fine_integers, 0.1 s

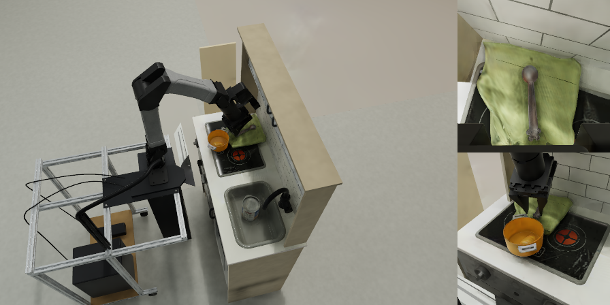R 324 50 51, 41 9 -91, 25 -97 2, 33. Camera 103 -773 1135, 14 55 -82, 97 -23 0
32405,5014,5085,-30088,-3894,-6622,3260

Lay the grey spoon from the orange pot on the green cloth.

28075,5804,8537,-30040,-3590,-6622,3284
